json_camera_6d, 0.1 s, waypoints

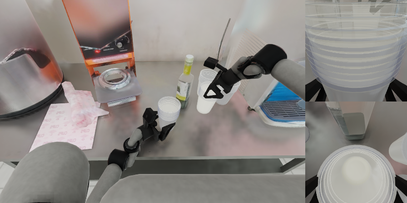R 243 -47 640, -42 41 81, 57 -58 58, 82. L 62 73 639, 82 -41 39, 57 60 -56, 72. Base. Camera 575, 0 -69 -72
{"right": {"position": [0.243, -0.047, 0.640], "rotation": [-0.705, -0.709, -0.007, 0.573, -0.576, 0.583], "gripper": 0.082}, "left": {"position": [0.062, 0.073, 0.639], "rotation": [0.001, -0.684, -0.730, 0.568, 0.601, -0.562], "gripper": 0.072}, "base": [0.000, 0.000, 0.000]}

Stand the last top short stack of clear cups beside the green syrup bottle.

{"right": {"position": [0.243, -0.044, 0.653], "rotation": [-0.702, -0.712, -0.008, 0.576, -0.574, 0.582], "gripper": 0.076}, "left": {"position": [0.062, 0.073, 0.638], "rotation": [0.001, -0.683, -0.730, 0.566, 0.603, -0.562], "gripper": 0.067}, "base": [0.000, 0.000, 0.000]}
